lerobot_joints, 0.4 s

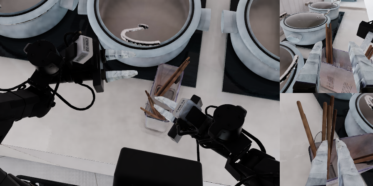R joints 48 94 -41 -40 14 -17, 267 10 198, 41 87 -28, 91 -40 11, 15. L joints -18 95 -40 -64 -56 -2, 325 88 269, 28 -96 3, -96 -28 2, 39. Camera 58 16 884, 31 6 -95, 19 -98 0
{"right_j1.pos": 48.3, "right_j2.pos": 93.9, "right_j3.pos": -40.8, "right_j4.pos": -40.2, "right_j5.pos": 13.9, "right_j6.pos": -17.0, "right_grip.pos": 15, "left_j1.pos": -17.8, "left_j2.pos": 95.1, "left_j3.pos": -40.1, "left_j4.pos": -63.6, "left_j5.pos": -56.3, "left_j6.pos": -1.9, "left_grip.pos": 39}

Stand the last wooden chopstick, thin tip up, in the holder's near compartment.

{"right_j1.pos": 46.3, "right_j2.pos": 84.3, "right_j3.pos": -38.2, "right_j4.pos": -36.0, "right_j5.pos": 16.3, "right_j6.pos": -17.0, "right_grip.pos": 16, "left_j1.pos": -17.8, "left_j2.pos": 95.1, "left_j3.pos": -40.1, "left_j4.pos": -63.6, "left_j5.pos": -56.3, "left_j6.pos": -1.9, "left_grip.pos": 39}
